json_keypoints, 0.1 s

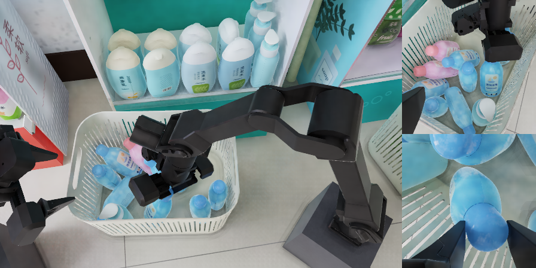R 125 -12 145, -20 29 -94, 42 -84 -35, 25. L 105 155 354, 28 -66 -70, -92 -39 1, 86. Camera -112 -63 887, 46 -5 -89, -11 -99 0
{"right": {"points": [148.4, -46.7, 257.5, 115.5, 7.3, 153.1, 134.4, -30.3, 137.4]}, "left": {"points": [71.7, 233.7, 438.6, 56.4, 134.1, 354.7, 153.5, 175.7, 354.2]}}

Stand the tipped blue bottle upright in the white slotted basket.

{"right": {"points": [150.5, -38.2, 267.4, 123.3, -3.7, 154.5, 141.9, -31.3, 146.7]}, "left": {"points": [71.7, 233.8, 438.6, 56.2, 134.0, 354.8, 153.6, 175.7, 354.2]}}
